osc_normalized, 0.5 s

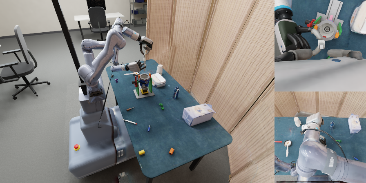R 448 24 417, -15 -2 -99, 96 24 -15, 29, tips -8 108 111, -24 134 134, -28 82 82, -48 88 81, -64 89 70. L 441 12 329, 95 29 10, 26 -94 24, 13, tips -17 110 101, -2 124 133, 8 89 66, 27 85 67, 45 85 61. Camera 66 -923 873, 24 73 -65, 95 -32 -1

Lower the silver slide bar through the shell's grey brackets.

[-0.027, -0.004, -0.187, 0.000, 0.000, 0.000, 0.32, 0.000, 0.000, 0.000, 0.000, 0.000, 0.000, 0.000, 0.000, 0.000, 0.000, 0.000, 0.000, 0.000, 0.000, 0.000, 0.000, 0.000, 0.000, 0.000, 0.000, 0.000, 1.00, 0.000, 0.000, 0.000, 0.000, 0.000, 0.000, 0.000, 0.000, 0.000, 0.000, 0.000, 0.000, 0.000, 0.000, 0.000]
